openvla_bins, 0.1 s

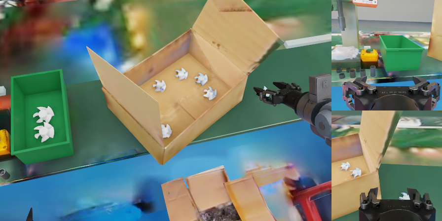R 307 -75 936, -29 -33 90, 95 -24 22, 68. L -380 242 736, -10 -65 75, 100 -6 7, 103. Camera 850, 6 -52 -85

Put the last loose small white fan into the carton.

133 129 141 132 124 127 169 128 128 128 128 128 128 255
